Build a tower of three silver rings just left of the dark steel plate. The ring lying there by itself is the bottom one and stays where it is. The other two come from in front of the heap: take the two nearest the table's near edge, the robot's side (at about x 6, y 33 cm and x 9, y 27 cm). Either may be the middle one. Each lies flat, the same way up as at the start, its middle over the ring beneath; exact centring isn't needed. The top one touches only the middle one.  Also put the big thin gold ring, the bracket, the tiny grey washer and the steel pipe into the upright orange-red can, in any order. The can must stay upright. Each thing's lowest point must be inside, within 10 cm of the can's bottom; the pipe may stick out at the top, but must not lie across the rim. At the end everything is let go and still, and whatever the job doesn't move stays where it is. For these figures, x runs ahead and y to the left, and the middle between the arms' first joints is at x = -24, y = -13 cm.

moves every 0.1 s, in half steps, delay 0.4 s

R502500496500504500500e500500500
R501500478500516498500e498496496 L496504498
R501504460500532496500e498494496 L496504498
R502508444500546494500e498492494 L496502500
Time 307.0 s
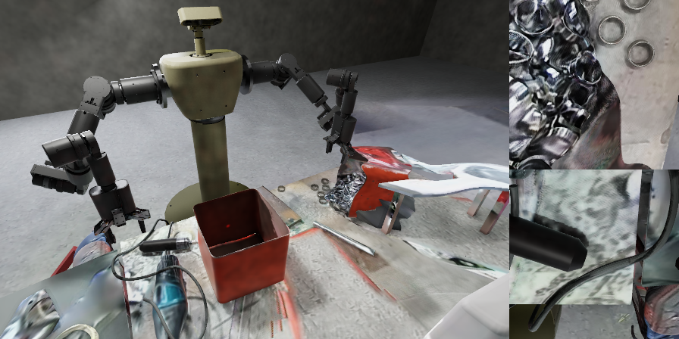C534 R399665399501600501411501454079e359628423 L588656500500600506450494586079e599616544

R497512430500558494500e499488492 L496502500
R490516416502568496500e499486490 L498502498
R482522409502574496500e501484488 L498504498
R472526408502578496500e499484490 L496504500
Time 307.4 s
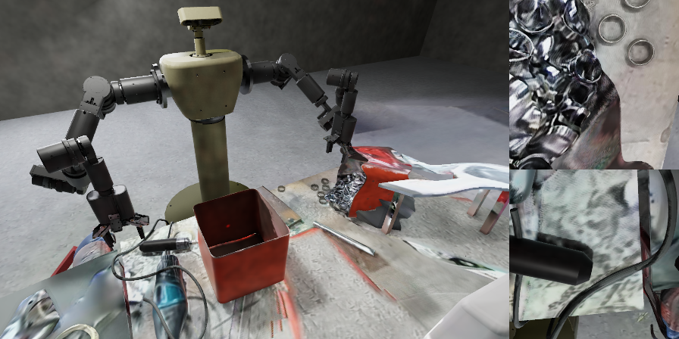C534 R400667393502600501404503471079e359628423 L588656500500600507450494586079e599616544

R460532410502580498500e497484488 L496502500
R452538415502580500500e497482488
R443544424502578502500e499482488 L498502498
R440546436504572504500e499482490
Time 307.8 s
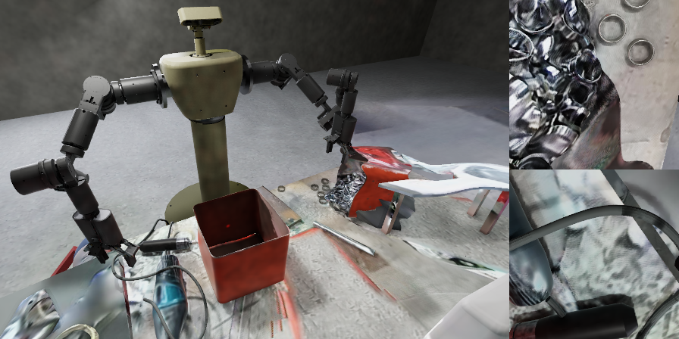C534 R398671376506600500403506525079e360625421 L589656500500600507450494586079e599616544

R440546446504566504500e499482490 L496502500
R441544460502560504500e497486492 L496502500
R446538472502550506500e498490494 L498504498
R456532479502540504500e500488494 L498504498
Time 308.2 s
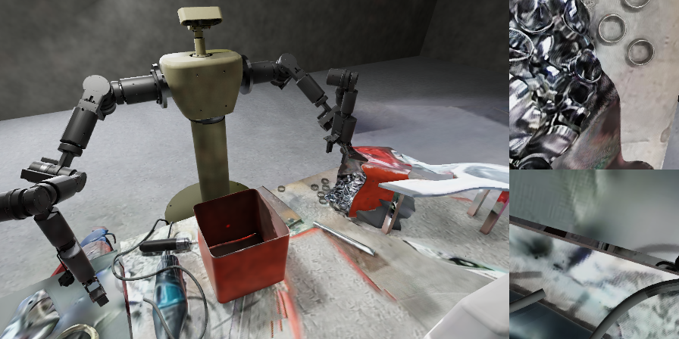C534 R388681359505600500435503576079e360622419 L589656500500600507450494586079e599616544

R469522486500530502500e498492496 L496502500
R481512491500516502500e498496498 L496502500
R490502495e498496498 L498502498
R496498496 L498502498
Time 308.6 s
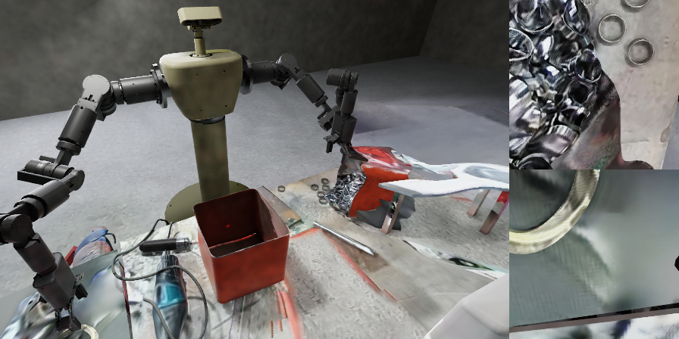C534 R377691352501600501473499596079e360618417 L589656500500600507450494586079e599616544

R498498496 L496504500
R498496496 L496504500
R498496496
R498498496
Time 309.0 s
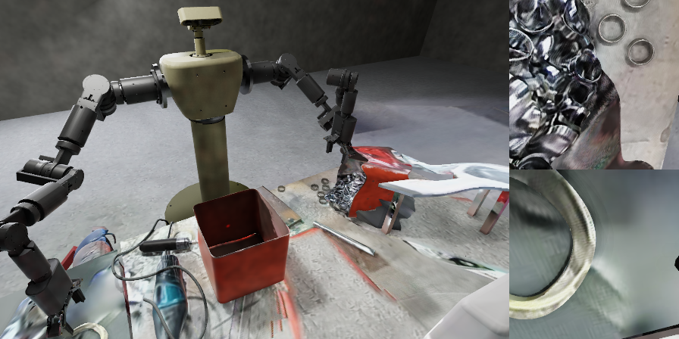C534 R373693351499600502483498599079e360618417 L589656500500600507450494586079e599616544

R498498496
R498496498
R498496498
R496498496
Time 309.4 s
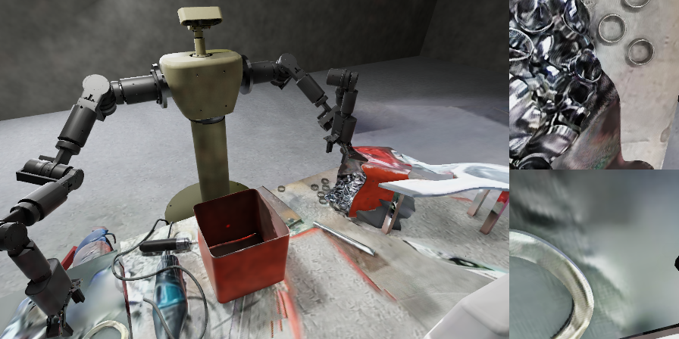C534 R373693351499600502484498599079e360617417 L589656500500600507450494586079e599616544

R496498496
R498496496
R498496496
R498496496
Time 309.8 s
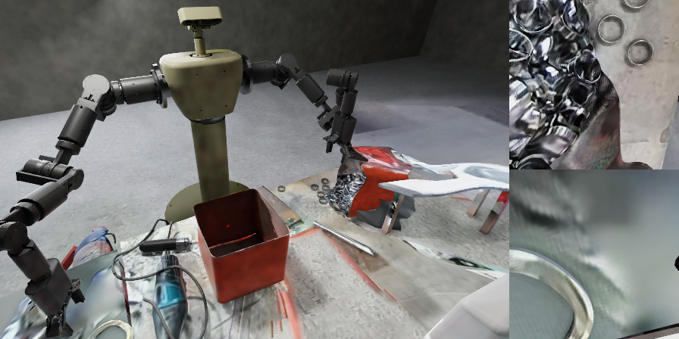C534 R373693350499600501484498599079e360618417 L588656500500600507450494586079e599616544

R510500497498496500491
R522500499498492500491
R524502498500490500488
R524502498500488500495
R524500498498490498500
R514500499
R516500497500494500491
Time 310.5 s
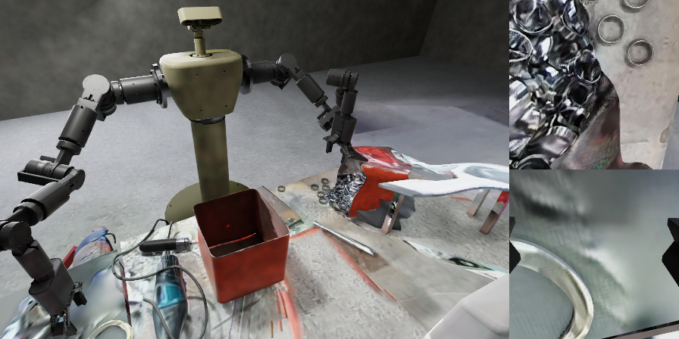C534 R376693351499600501481499598068e361618417 L588656500500600507450494586079e599616544

R522502499500490500491
R526500498498488500487
R524500496498490500494
R526502498498490498500
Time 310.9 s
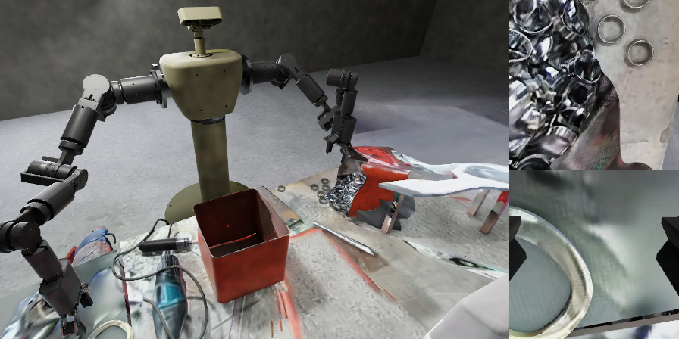C534 R380694351499600501474499597064e364618417 L588656500500600507450494586079e599616544

R524502498500490498500
R518500497500492500500
R514506497498494500495
R512512497498494500495
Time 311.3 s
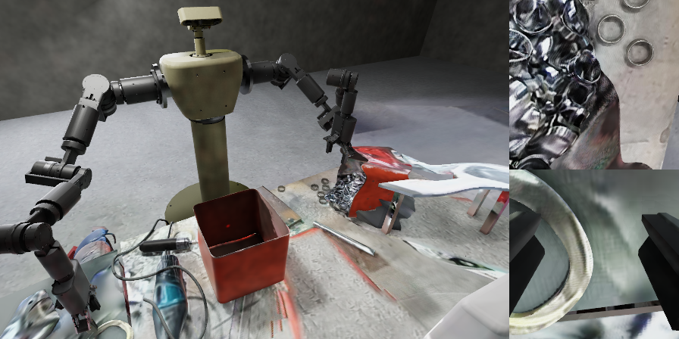C534 R386695351499600501466499594049e367617417 L588656500500600507450494586079e599616544

R512514497
R510512497500496500500
R506508498
R502508496
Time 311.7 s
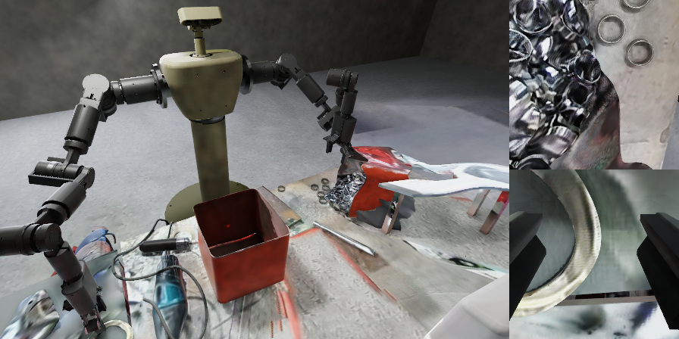C534 R390697351499600500461500592045e370617417 L588656500500600507450494586079e599616544

R500510496
R498508496
R498506496
R498508496
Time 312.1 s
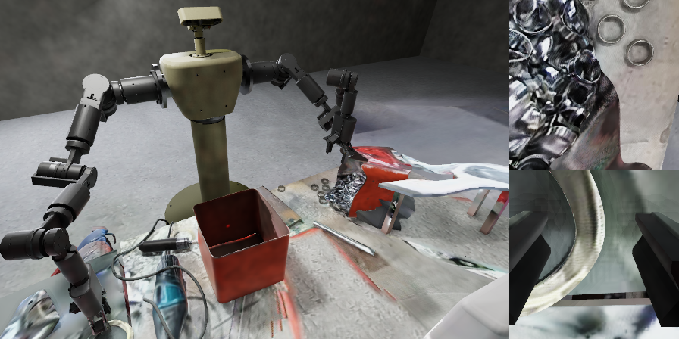C534 R392700352499600501458499591043e371617417 L588656500500600507450494586079e599616544

R498508496
R498502496
R498500496
R498502496
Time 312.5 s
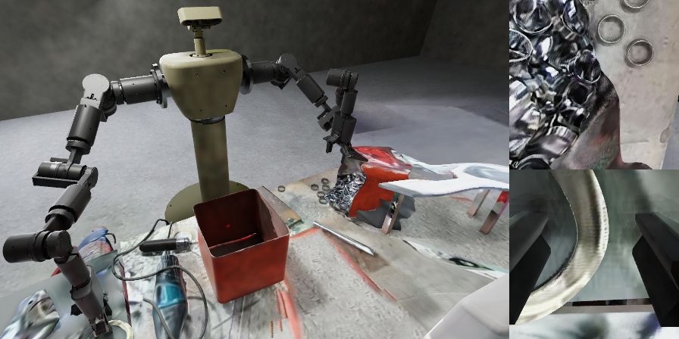C534 R393702351499600500458499591043e372617417 L588656500500600507450494586079e599616544

R498500496500500498491
R498498496500500498491
R498498496498500500483
R496498498498500500483
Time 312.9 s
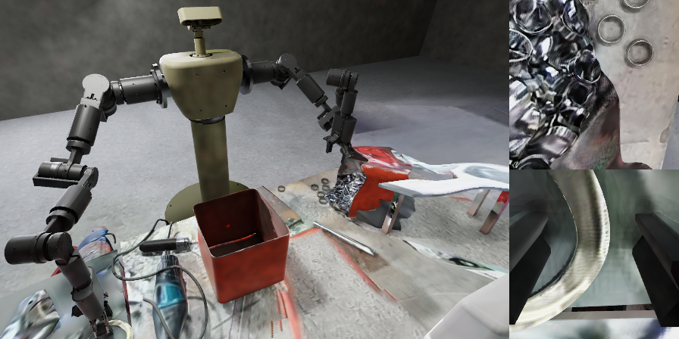C534 R393703351499600500458499591043e372617417 L588656500500600507450494586079e599616544

R496498498500500500483
R498498498500500500487
R498498498500500500489
R496498498500500500490
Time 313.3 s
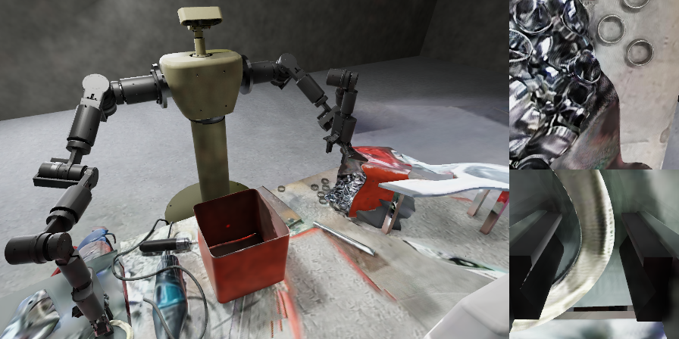C534 R393703351500600500458500591024e372617417 L588656500500600507450494586079e599616544

R496498498500500500494
R496498498500500500494
R498486496500500500494
R496474498
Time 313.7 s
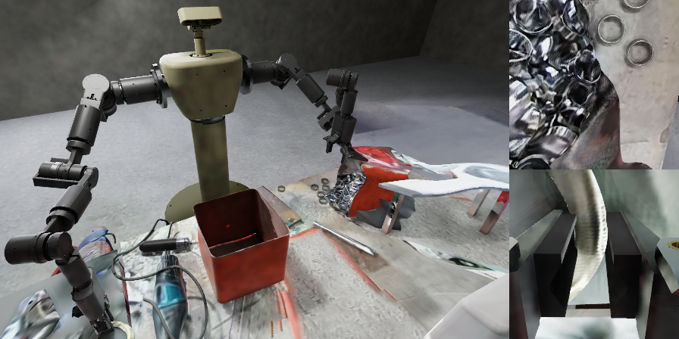C534 R393703351500600500458500591014e372617417 L588656500500600507450494586079e599616544

R496476498
R498488496
R498496496
R498496496
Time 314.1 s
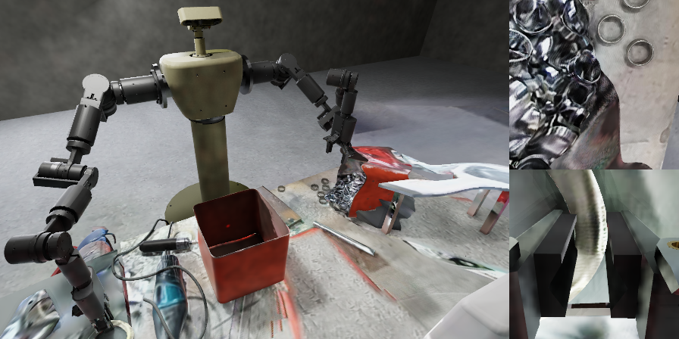C534 R393702352499600501457499590014e372617417 L588656500500600507450494586079e599616544

R498496496
R498498496
R498498496
R498496496
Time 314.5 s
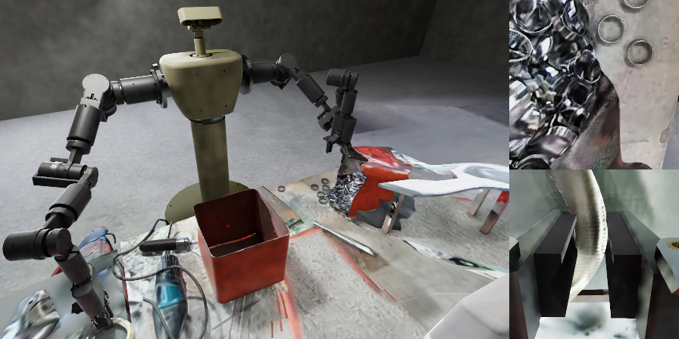C534 R394700352499600501457499590014e373615417 L588656500500600507450494586079e599616544

R498496496
R498498496
R498498496
R498498496
R496498496
R498496496
R498496496
R517448479494506496490e506486494
R557336446483518491490e527444480
R576254435475526488490e542410471
R555292456479522489490e533424480
R519410483492508495490e513466491
R502484496
hold
R498498498
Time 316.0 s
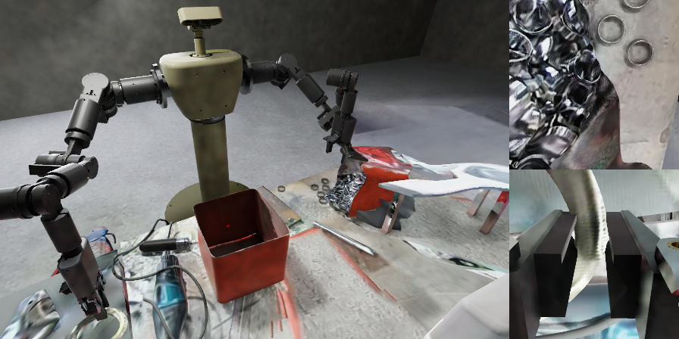C534 R404665342504599488470512595014e377606413 L588656500500600507450494586079e599616544

R496498498
R496496496
R498498496
hold
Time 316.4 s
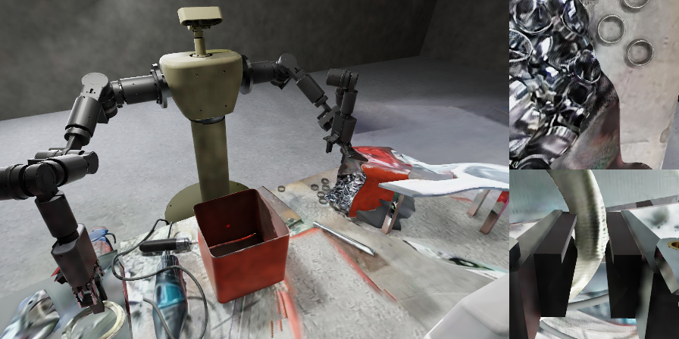C534 R406659342505599487473514595014e379601413 L588656500500600507450494586079e599616544

R498498498
R498496498
R498498498
R498498496
R496496496
R498496498
hold
R539488511500492496490e512500503
R642464559501468488490e549494513
R745432626501440482490e588486528
R783408690501422480490e611478541
R665442623501452490490e568482528
R633444633501452492490e562478530
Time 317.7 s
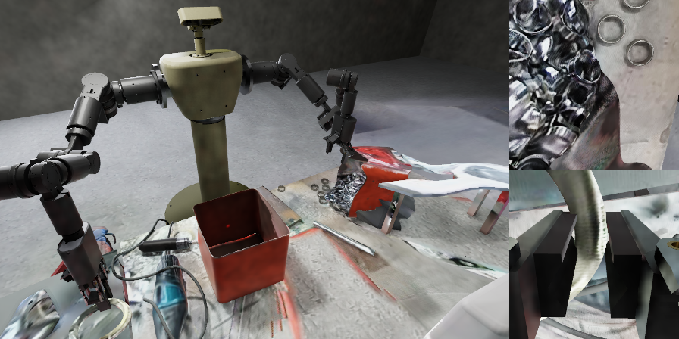C534 R414657345508599488467514593014e383601414 L588656500500600507450494586079e599616544

R648430680499438492490e575476541
R608444651500450494490e559482536
R534478554500482498490e519494513
R504496506
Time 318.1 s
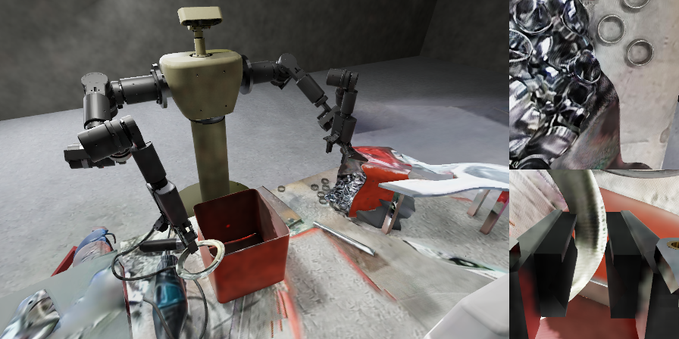C534 R460643376522597496432518571014e400598420 L588656500500600507450494586079e599616544

hold
R500498496
R500498496
R500498496
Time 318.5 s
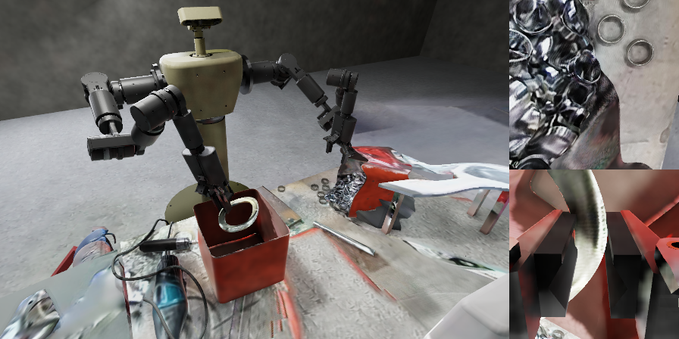C534 R477634400525597503416521550014e410595426 L588656500500600507450494586079e599616544

R498498496
R498498498
hold
R500498496
R500498496
R498498496
R498498498
R500498498
R500498496
R500498496
R504538500498496504490e502516506
R511638511495486516490e510556525
R508742534494472530490e517590549
R492786557492460537490e521602567
R475758570492458533490e515592569
R476666554495470520490e507558548
R487562521499488508490e501522518
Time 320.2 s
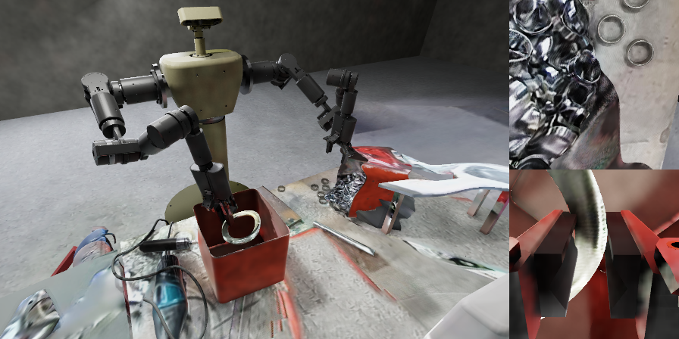C534 R478655401517599502411514543014e411602430 L588656500500600507450494586079e599616544

R498508500
hold
hold
hold
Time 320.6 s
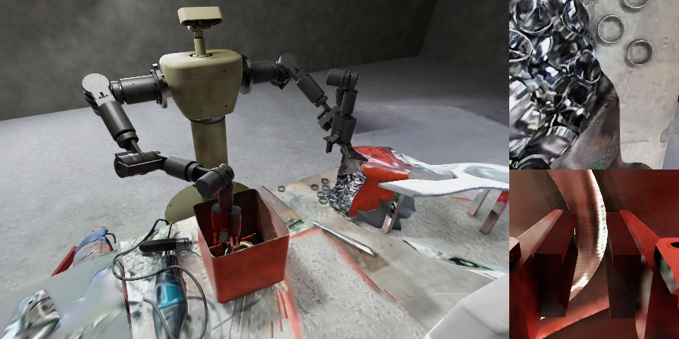C534 R474700413496600499402496518014e414619441 L588656500500600507450494586079e599616544

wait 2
R500500500500502500535
R500500500500500500535
R500500500500500500529
R500500500500500500510
hold
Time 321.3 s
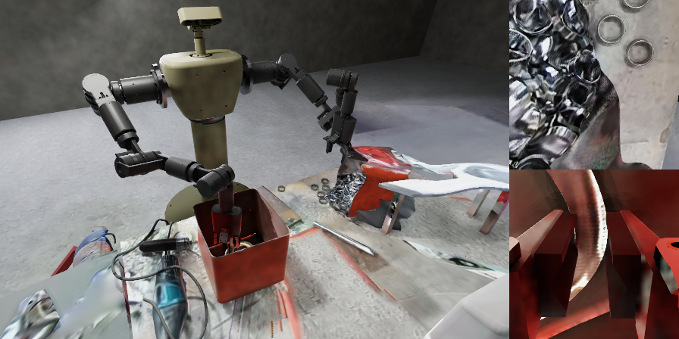C534 R474700413496600499402496518016e414619442 L588656500500600507450494586079e599616544

hold
hold
hold
hold
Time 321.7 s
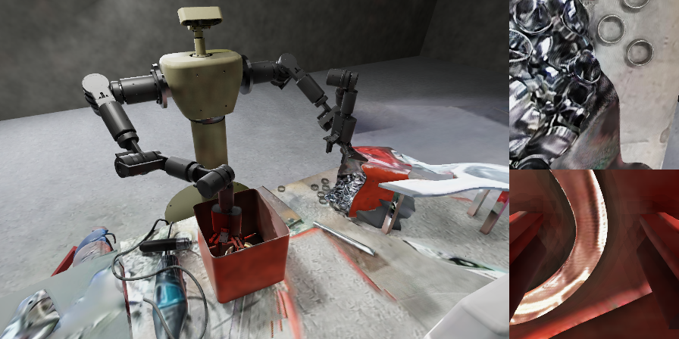C534 R474700413496600499402496518047e415617441 L588656500500600507450494586079e599616544

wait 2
R514466501500496498500e506486496
R545376509501486492500e525446488
R566286524501474488500e541404485
R561246544499466486500e545382491
R538270556495464490500e536390500
R515350543496476494500e522424503
R503442518498492498500e508472501
R500492502
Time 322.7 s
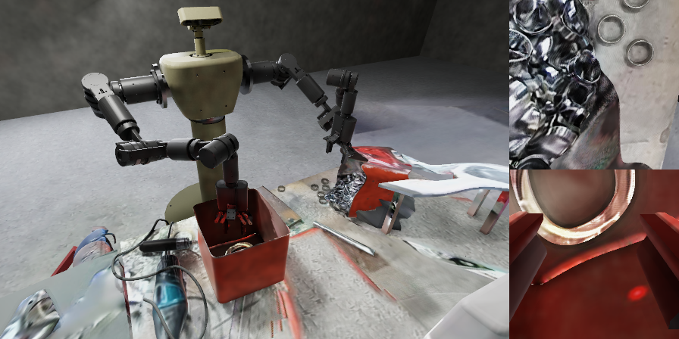C534 R484668416502600499400502504047e420605439 L588656500500600507450494586079e599616544

hold
hold
hold
R496500524496484502500e500510504
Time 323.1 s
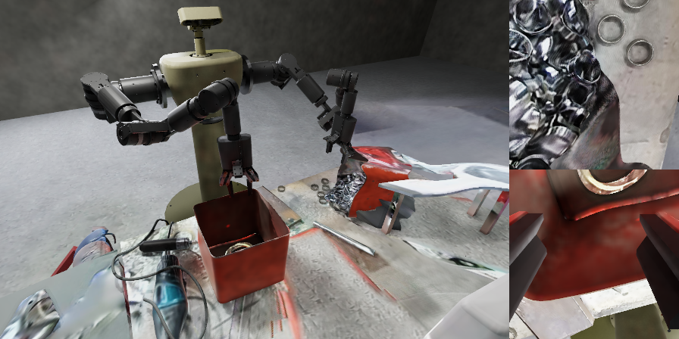C534 R488641424507600498401506490047e425591440 L588656500500600507450494586079e599616544

R481502577487452509500e505528516
R466506615481428515500e508538526
R466510594485440513500e505530522
R483506541494476504500e503514508
R496502506
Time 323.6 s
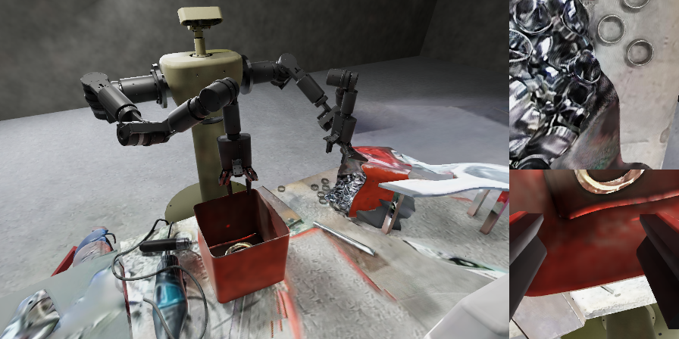C534 R486642428505600496402504479047e425593440 L588656500500600507450494586079e599616544

hold
hold
hold
R505530508500490502500e498516504
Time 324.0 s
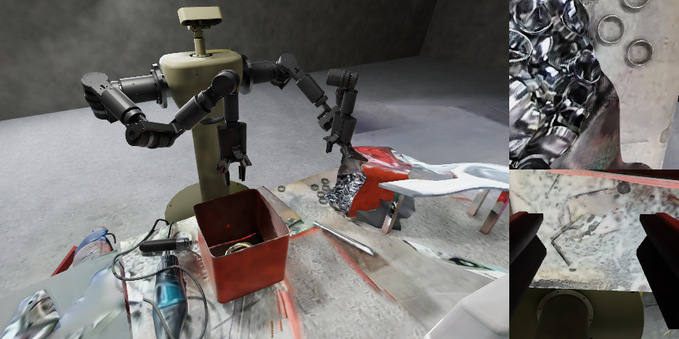C534 R481643443501599488414494449047e426598444 L588656500500600507450494586079e599616544

R510606531504466506500e487560511
R509684570509442507500e471604522
R497718608513430507500e460622535
R484696625516436505500e459608541
R484624595512458501500e470570530
R491548541506484500500e487528513
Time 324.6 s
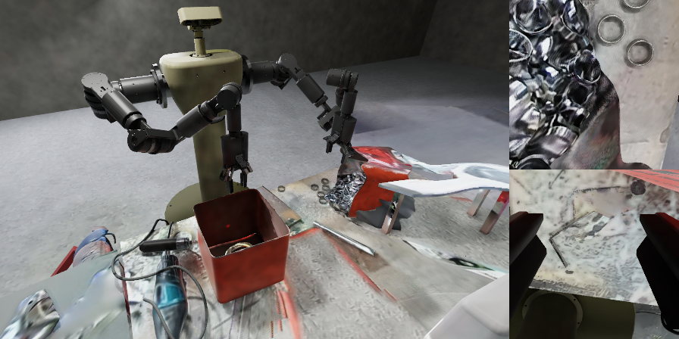C534 R483658448501600490426494433047e424606446 L588656500500600507450494586079e599616544

R499508508
hold
hold
hold
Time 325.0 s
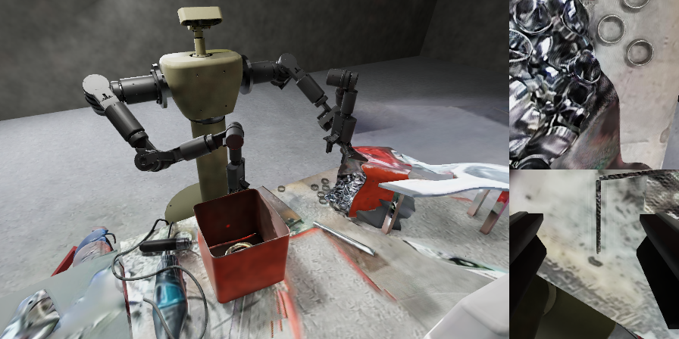C534 R481692468500600500457499410047e417625452 L588656500500600507450494586079e599616544

R498512498500500500492
R496522496500500500492
R494522494500500502487
R494520494500500500494
R496518496500500500490
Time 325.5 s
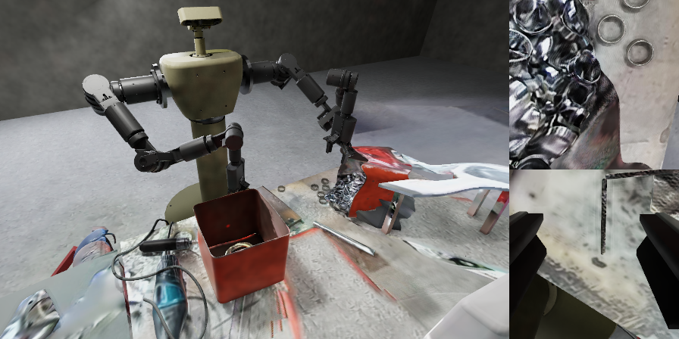C534 R481693469501600500457500410046e416626452 L588656500500600507450494586079e599616544

R496516498500500500494
R498514498
R498512500e497494490
R500512500e499492490
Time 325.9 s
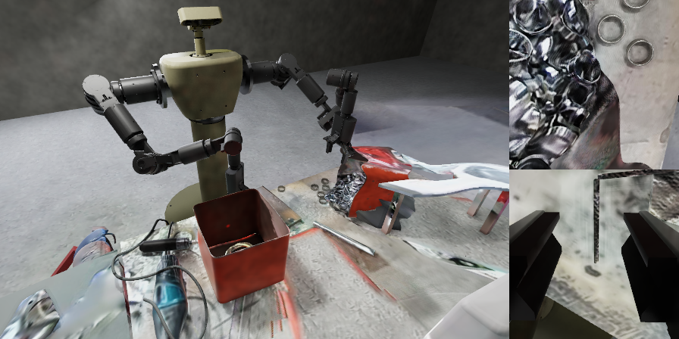C534 R480697468500600500457500410031e415627452 L588656500500600507450494586079e599616544

R500506500
R500506500
R500510500
R500508500
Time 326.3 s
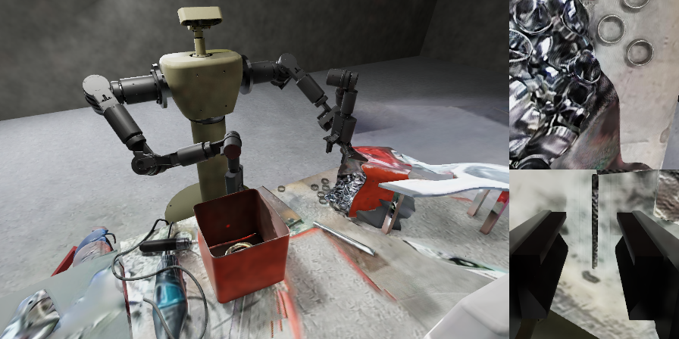C534 R480700468501600500458500409025e413628451 L588656500500600507450494586079e599616544

R500504500
R500504500
R500502500500500500492
R500500500500500500492
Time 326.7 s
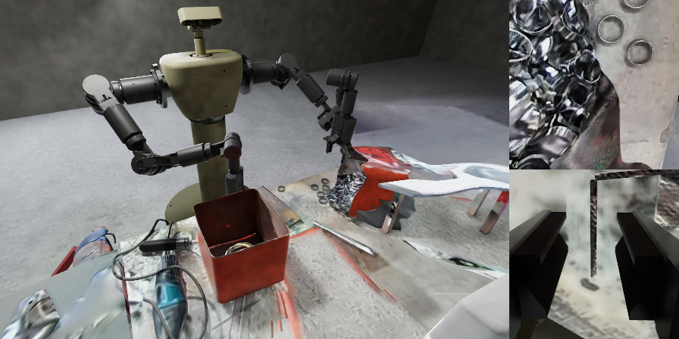C534 R480701468501600500457500410025e413628451 L588656500500600507450494586079e599616544

R500500500500500500486
R500500500500500500489
R500500500500500500491
R500500500500500500496
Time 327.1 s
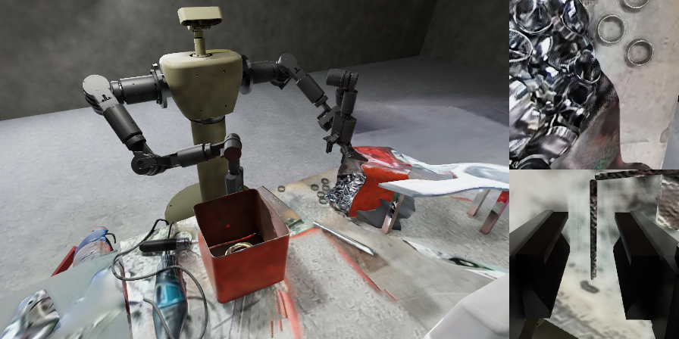C534 R480702468501600500457500410020e413628451 L588656500500600507450494586079e599616544

hold
hold
hold
R500488500
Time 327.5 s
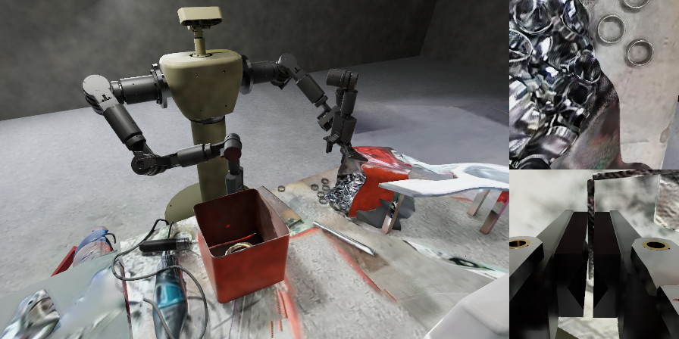C534 R480702468501600500457500410003e413628451 L588656500500600507450494586079e599616544

R500476500
R500478500
R500490500e505486492
Re503490492
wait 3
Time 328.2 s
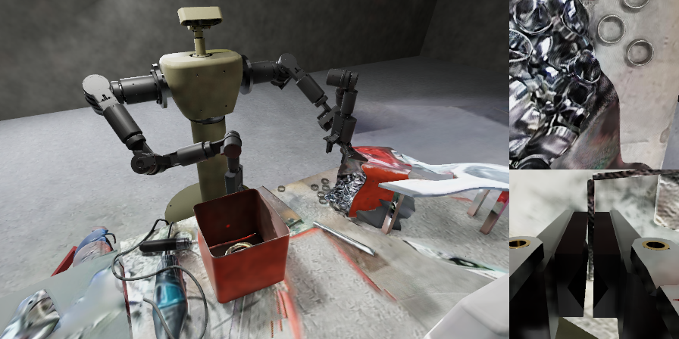C534 R479699467500600500458500409003e413627450 L588656500500600507450494586079e599616544

R508474495502494500497e510486495
R525406488504482498497e527454486
R539328485507466491497e543420479
R538280495509452487497e549396479
R519274509507446485497e547388485
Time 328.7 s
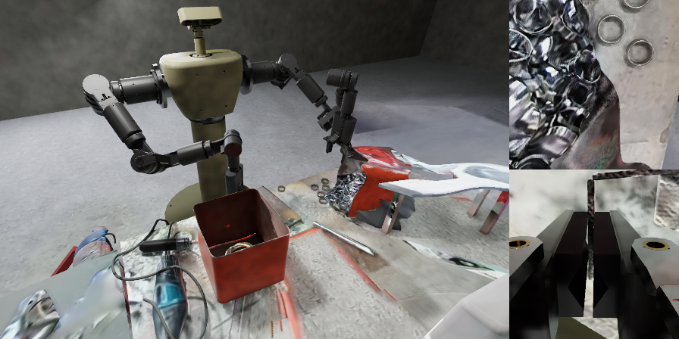C534 R480698467500600500458500409003e415624449 L588656500500600507450494586079e599616544

R501306518505450488497e536402494
R497376512501466492497e522434499
R498452504500488496497e508474499
R500492502
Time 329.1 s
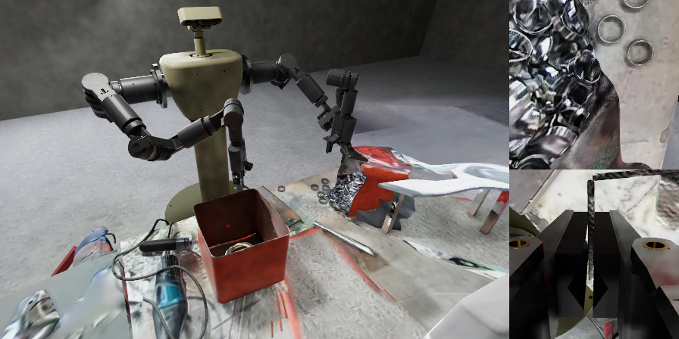C534 R486661465505600507486507401003e422609445 L588656500500600507450494586079e599616544

hold
hold
hold
R509502481e495496492
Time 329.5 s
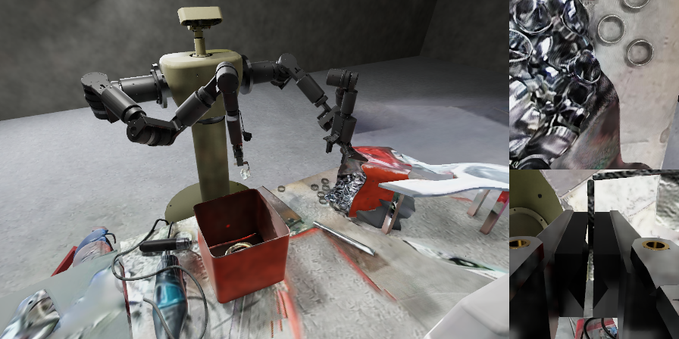C534 R486639468509599510507509401003e427596444 L588656500500600507450494586079e599616544

R531504430500502494497e489486479
R551504370495504488497e478474463
R552506322491506487497e471462454
R535500305487506487497e469458456
R514498325487506491497e474462464
R502498388492506495497e482474477
